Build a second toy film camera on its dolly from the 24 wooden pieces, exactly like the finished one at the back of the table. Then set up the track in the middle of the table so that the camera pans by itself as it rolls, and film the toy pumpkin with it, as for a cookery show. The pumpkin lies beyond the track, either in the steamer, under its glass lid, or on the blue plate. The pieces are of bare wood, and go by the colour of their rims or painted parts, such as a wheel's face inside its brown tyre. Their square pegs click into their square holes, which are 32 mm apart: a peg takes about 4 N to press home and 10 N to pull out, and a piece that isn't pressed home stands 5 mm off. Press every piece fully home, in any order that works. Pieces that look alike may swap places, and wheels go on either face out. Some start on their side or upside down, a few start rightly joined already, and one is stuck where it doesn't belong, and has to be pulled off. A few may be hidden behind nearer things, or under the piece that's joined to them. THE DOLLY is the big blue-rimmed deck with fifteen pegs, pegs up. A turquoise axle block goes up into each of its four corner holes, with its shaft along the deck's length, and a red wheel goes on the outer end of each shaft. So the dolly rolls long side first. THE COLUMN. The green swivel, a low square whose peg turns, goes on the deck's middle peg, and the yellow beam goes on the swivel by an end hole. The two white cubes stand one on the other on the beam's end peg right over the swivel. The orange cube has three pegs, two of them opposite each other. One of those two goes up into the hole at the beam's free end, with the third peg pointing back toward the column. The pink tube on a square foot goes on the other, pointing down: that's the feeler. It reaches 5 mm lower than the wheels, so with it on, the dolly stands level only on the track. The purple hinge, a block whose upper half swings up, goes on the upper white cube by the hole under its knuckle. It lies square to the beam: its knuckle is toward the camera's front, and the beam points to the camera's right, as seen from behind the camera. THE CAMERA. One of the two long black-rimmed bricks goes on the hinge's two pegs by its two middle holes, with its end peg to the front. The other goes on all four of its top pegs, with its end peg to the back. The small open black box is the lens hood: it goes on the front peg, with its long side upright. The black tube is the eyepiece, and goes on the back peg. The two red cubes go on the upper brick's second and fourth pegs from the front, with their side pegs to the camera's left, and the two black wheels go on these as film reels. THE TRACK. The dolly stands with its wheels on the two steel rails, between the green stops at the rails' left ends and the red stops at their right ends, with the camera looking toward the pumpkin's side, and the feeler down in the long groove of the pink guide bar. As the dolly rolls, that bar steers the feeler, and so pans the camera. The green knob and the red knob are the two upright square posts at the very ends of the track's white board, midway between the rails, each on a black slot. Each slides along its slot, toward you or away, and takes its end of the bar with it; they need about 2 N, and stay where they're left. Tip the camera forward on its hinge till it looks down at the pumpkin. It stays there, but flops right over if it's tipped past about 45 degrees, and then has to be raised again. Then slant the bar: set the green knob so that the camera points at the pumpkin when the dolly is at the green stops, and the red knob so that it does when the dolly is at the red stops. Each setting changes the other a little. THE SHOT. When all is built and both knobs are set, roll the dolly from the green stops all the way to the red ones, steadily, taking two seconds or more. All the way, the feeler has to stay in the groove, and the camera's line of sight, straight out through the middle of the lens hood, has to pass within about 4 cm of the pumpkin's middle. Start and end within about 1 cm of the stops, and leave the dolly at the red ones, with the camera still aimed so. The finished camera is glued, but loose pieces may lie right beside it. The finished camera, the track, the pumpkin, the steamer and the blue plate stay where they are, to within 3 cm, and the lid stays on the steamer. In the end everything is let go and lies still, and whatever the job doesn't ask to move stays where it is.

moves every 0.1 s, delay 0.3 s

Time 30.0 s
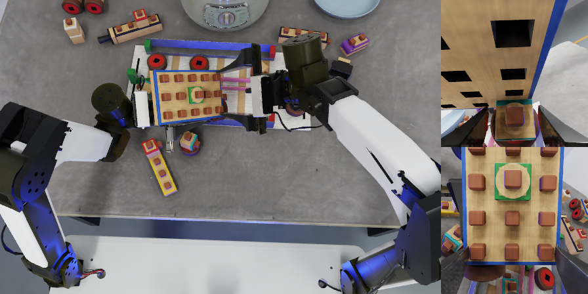C570 R495651337413547518493453588077 L490659332600497504505549413043

R514484499501504499490 L486503498487499501500
R521476498502507499490 L491505498483498501500
R527473499502509497490 L494506499479497501500
R528473499502510497490 L496506500477496501500
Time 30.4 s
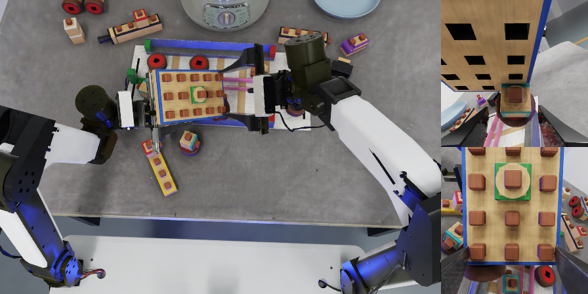C570 R496651337414547518493453588077 L483659332600497505506545411043

R523480499501508497490 L497506501476495502500
R517486500501507498490 L497507502476495502500
R509493500500504498490 L497507501476495502507
R504496501 L497508501476495502507
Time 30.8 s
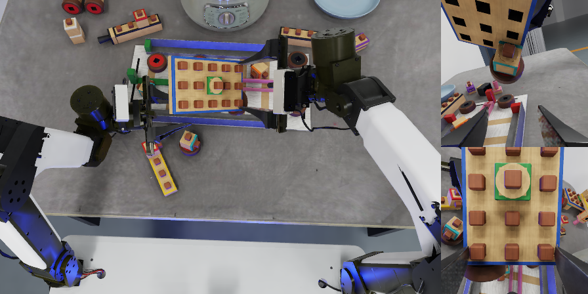C570 R505640336417549528501451587077 L481660331600501508508522403043

R501498501 L497507501477494501500
R501497502 L497507500477494502500
R501497502 L497506500477494502500
R501497502 L498507500477495502500
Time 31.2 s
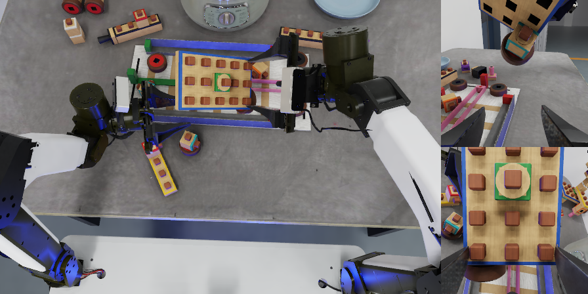C570 R508638335419550531503452587077 L480660331599506512512497401050

R501498502 L498507501477494502500
R501497502 L498505501477494502500
R501498501 L498504501478494502500
R501498501 L497505501478494502500
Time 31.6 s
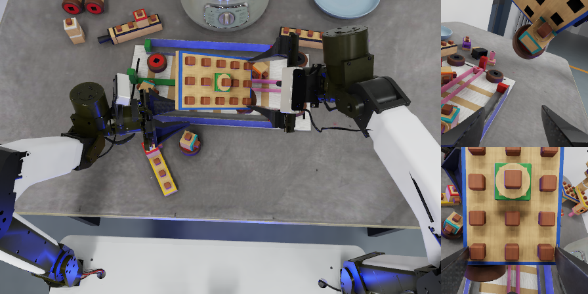C570 R508638335419550531503452587077 L479662331598514516520467408050

R501498501 L497505500478493502500
R501498501 L498505500479493502500
R501498501 L498504501479493503500
R500498501 L497504501479493503500
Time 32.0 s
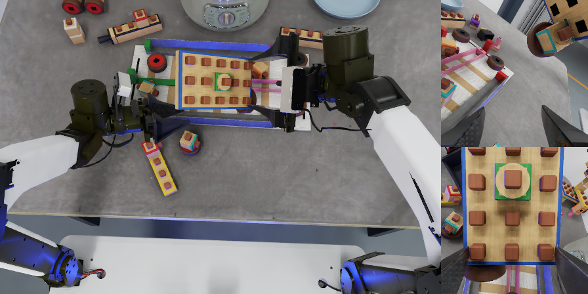C570 R508638335419550531503451587077 L478664331596522518528444422050

L497504501479493503500
L498505500479492503500
L498505500479492503500
L497504500480492503500
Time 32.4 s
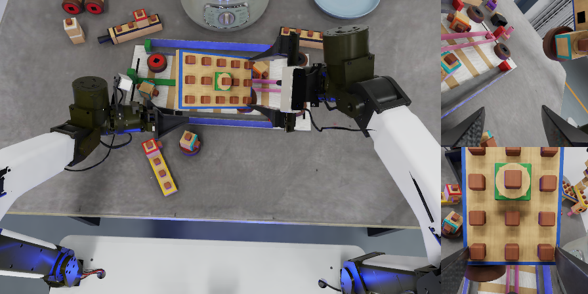C570 R509638335420551532504451587077 L477665331593531519536427442050

L497504500480492504500
L497504500480492504500
L497504500480491504500
L497504500480491505500
